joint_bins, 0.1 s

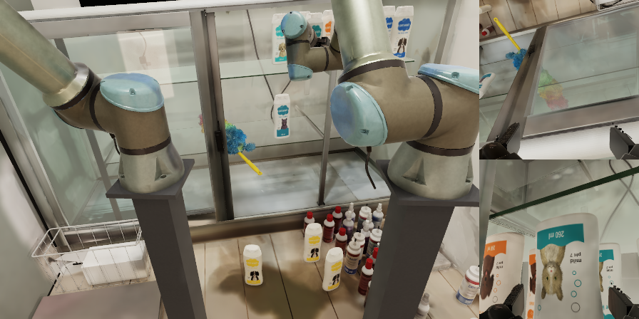R joints 105 -54 113 -216 -121 13, 679 -121 862, 90 -27 -34, 29 96 0, 82. L joints 72 -126 112 -103 -82 -15, 374 364 1096, 46 0 -89, 1 100 1, 88. Camera -566 2 1048, 86 14 -48, 12 -99 -6

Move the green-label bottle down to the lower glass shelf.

127 129 126 129 129 128 237 128 128 128 128 128 128 255
